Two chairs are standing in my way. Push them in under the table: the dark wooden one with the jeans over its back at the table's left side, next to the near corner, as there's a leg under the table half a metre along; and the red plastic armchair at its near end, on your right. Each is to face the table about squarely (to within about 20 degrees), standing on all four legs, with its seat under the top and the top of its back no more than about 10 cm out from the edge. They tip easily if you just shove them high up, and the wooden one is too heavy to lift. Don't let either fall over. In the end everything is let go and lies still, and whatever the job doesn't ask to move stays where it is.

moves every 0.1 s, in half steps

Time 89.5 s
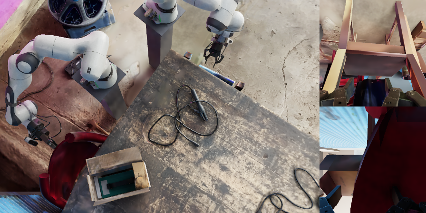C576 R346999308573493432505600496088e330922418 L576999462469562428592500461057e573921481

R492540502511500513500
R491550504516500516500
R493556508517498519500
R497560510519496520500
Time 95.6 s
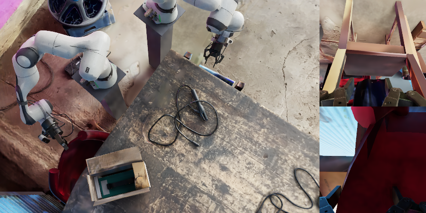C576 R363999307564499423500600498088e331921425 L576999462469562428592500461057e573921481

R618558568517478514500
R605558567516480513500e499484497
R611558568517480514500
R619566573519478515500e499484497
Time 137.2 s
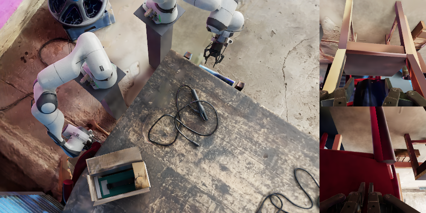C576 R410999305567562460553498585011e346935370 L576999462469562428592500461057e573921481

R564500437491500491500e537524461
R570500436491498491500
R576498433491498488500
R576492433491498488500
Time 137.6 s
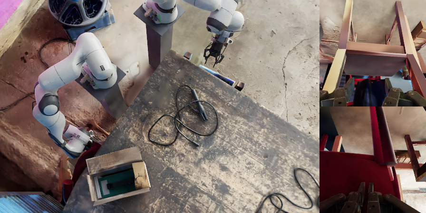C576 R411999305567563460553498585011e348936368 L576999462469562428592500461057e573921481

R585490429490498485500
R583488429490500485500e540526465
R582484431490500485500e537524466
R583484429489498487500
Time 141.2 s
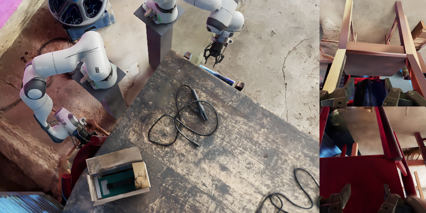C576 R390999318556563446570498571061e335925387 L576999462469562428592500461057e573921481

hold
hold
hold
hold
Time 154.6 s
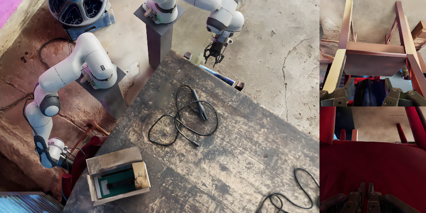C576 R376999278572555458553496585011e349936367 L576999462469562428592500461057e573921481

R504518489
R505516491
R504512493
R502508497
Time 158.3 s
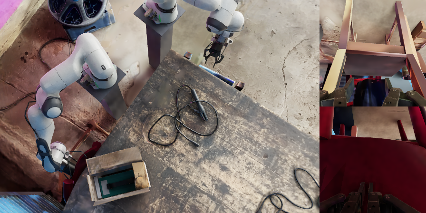C576 R380999271573554459551495586011e351937364 L576999462469562428592500461057e573921481

R542480478498500492500
R551478471498500492500
R558478466496500491500
R565476461496500491500
R566476459496500491500
R570474456497498489500
R575472452497498489500
R576472450497498489500
R577470449495500488500
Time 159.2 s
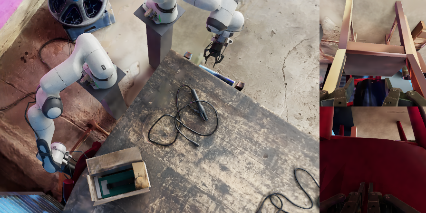C576 R380999271573555460550495586011e351936364 L576999462469562428592500461057e573921481

R579468448495500488500
R579468448493500487500
R577466449493500487500
R577464449494500485500e522500478
R576466450494500485500e522500478
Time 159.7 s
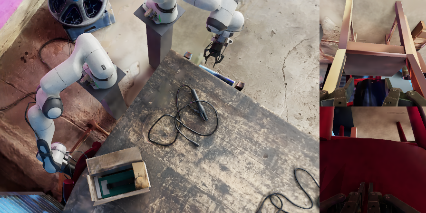C576 R380999271573556461550495586011e352936363 L576999462469562428592500461057e573921481

R576464450494500485500
R575464452493502484500
R575464452493502484500
R500500500500500500500
hold
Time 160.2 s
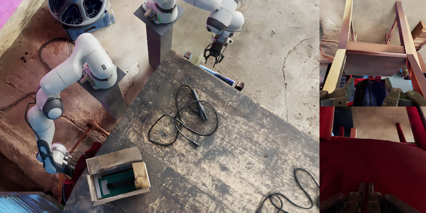C576 R380999271573557462549495587011e352936363 L576999462469562428592500461057e573921481

hold
hold
hold
R500498496
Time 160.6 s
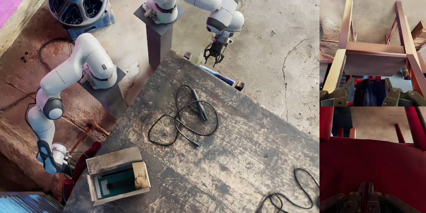C576 R380999271573557463549495587011e352935362 L576999462469562428592500461057e573921481

R498498495
R500498496
R499498497
hold
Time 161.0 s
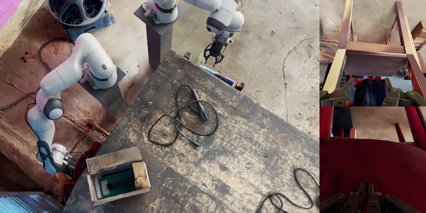C576 R380999271573557462550494587011e353935362 L576999462469562428592500461057e573921481

hold
hold
hold
R505500496
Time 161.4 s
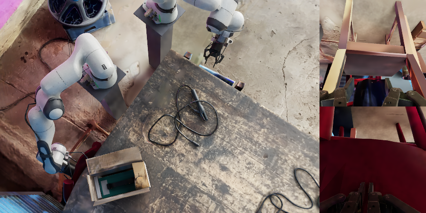C576 R380999271573557462549495587011e353935362 L576999462469562428592500461057e573921481

R509500491499500497500
R518502487
R526502482498500495500
R536498476497498494500
R545492472496498491500
R555490467496498491500
R564486463495498488500
R571482459495498488500
R578478454496498486500
R585476449494498485500
R590472445494498485500
R595470441495498484500
R598468438494498483500
R598466438494498483500
R601464437494498483500
R603462434494498483500
R606460433495498481500
R607458431493498480500
R607458431493498480500
R606458433493500480500
R606458433493500480500
R606458433493500480500
R604456432493500480500
R604456432493500480500
R500500500500500500500
hold
R500500500
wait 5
R491498509
R482496520
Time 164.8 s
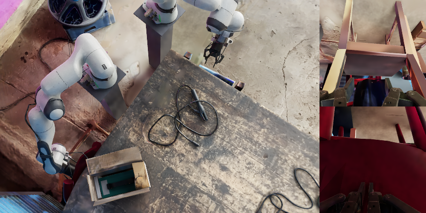C576 R380999271573557463548495587011e353935362 L576999462469562428592500461057e573921481

R475494529
R470492538
R465486551500498500507
R463480559500498500507e455472544
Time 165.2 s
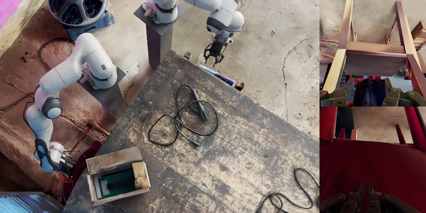C576 R376999274573557461549496587014e350933364 L576999462469562428592500461057e573921481

R458470571502498501519e448460553
R458462580502498501512
R456452583500498500540
R460448581500496500531
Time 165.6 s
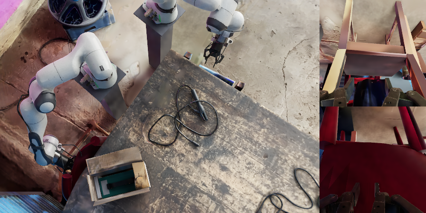C576 R368999283573557461550496586036e344928371 L576999462469562428592500461057e573921481

R467450576502496501530
R481464558502494501518e465460551
R486472554503494502535e471468548
R491476545503496502528
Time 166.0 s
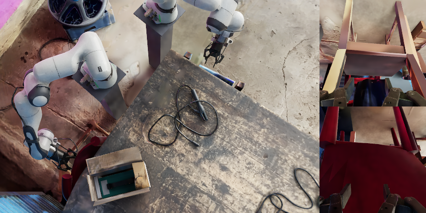C576 R364999291573556461549497587066e339922377 L576999462469562428592500461057e573921481

R489478540504500500527
R490480535504500500516
R490482531503498502505
R492484527e483488539
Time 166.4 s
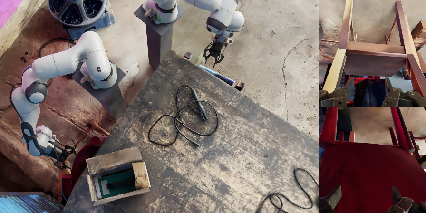C576 R362999295573556461549497587088e337920381 L576999462469562428592500461057e573921481

R493486526e483490539
R492486523
R490488522
R491490520
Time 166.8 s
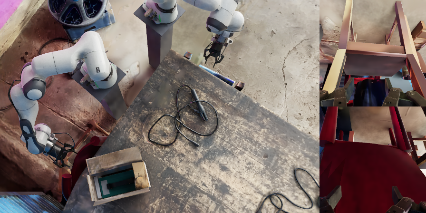C576 R360999297573556462548497588088e336919384 L576999462469562428592500461057e573921481

R496492516
R499494511
R501496510
R501498510e492500518
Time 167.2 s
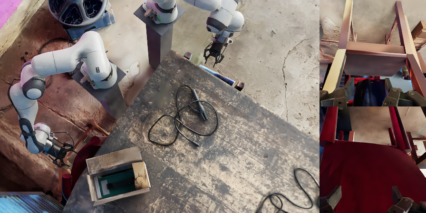C576 R360999298574556462548497588088e335918385 L576999462469562428592500461057e573921481

R500500509
R497500505
hold
hold
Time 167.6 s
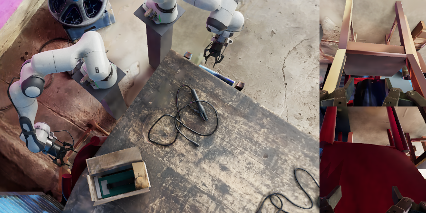C576 R360999299573557463548496588088e334918387 L576999462469562428592500461057e573921481

R502504501
R503504499
R502504497
hold
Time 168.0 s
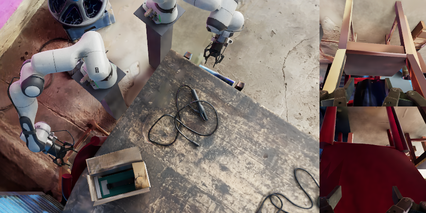C576 R360999299573557463548496588088e334918387 L576999462469562428592500461057e573921481

hold
hold
hold
hold
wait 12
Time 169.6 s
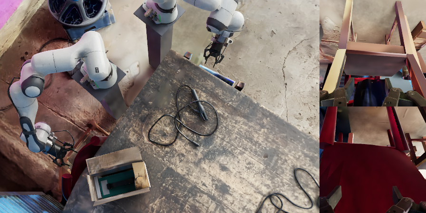C576 R360999299573557463548496588088e334918387 L576999462469562428592500461057e573921481

hold
hold
hold
hold
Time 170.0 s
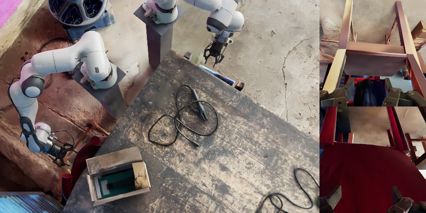C576 R360999299573557463548496588088e334918387 L576999462469562428592500461057e573921481

hold
hold
hold
hold
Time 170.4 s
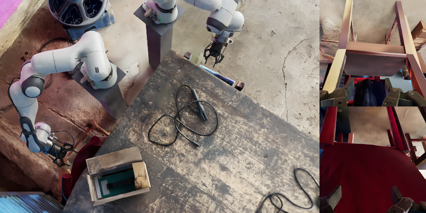C576 R360999299573557463548496588088e334918387 L576999462469562428592500461057e573921481

hold
hold
hold
hold
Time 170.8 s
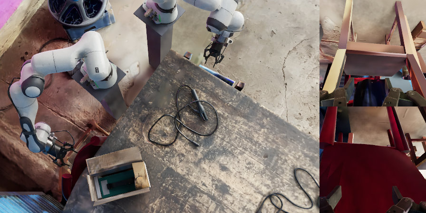C576 R360999299573557463548496588088e334918387 L576999462469562428592500461057e573921481

done
